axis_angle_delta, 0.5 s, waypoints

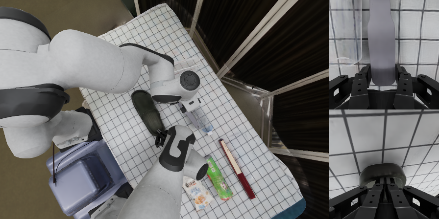R 359 -2 31, -21 62 -76, -97 -7 22, 1. L 536 98 41, 0 4 -100, -100 -2 0, 35. Camera 379 -25 861, 8 14 -99, 87 -50 0

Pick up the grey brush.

right position: 0.2 0.0 -0.7; rotation: -0.40 0.51 -0.76 0.1; gripper: 0.0
left position: -1.5 2.0 3.4; rotation: -0.44 0.07 -0.89 5.4; gripper: 0.0
